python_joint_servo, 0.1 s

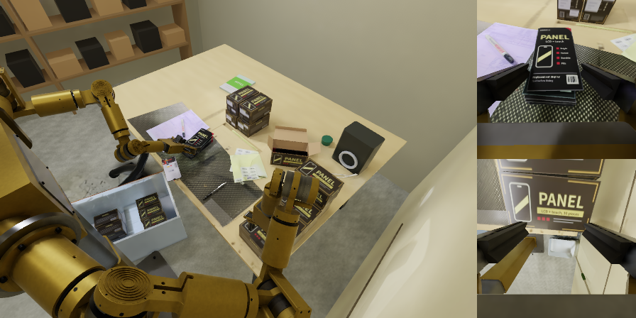R joints -48 41 87 -99 58 134 28, 435 -450 133, 1 3 -100, 0 -100 -3, 91. L joints 7 88 40 -86 -41 82 -135, 584 168 44, 75 17 -64, 21 -98 0, 88. Camera 133 -643 983, 45 47 -76, 72 -69 0
right.servo_j([-0.840, 0.720, 1.515, -1.728, 1.005, 2.341, 0.496])
right.gripper.move(0.091)
left.servo_j([0.120, 1.543, 0.693, -1.499, -0.707, 1.439, -2.362])
left.gripper.move(0.088)

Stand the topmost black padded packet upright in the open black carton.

left.servo_j([0.100, 1.532, 0.678, -1.526, -0.714, 1.448, -2.357])
left.gripper.move(0.076)
